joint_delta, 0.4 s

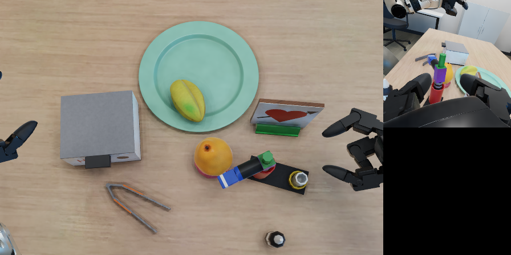R joints -16 -67 30 15 46 -32 3, 263 -190 166, 7 97 -25, 97 -1 22, 42, tips -9 54 135, -10 105 129, -46 39 61. L joints -17 22 35 -20 12 20 -12, 318 260 254, 65 -68 -34, 75 49 45, 64, tips 7 48 126, 8 123 133, 44 45 57. Camera 145 10 728, 27 1 -96, -1 -100 -2

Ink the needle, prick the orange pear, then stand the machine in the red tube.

R657307355264541647001518t499495500i499504500 L500500500500500500500497t500499500i500501500
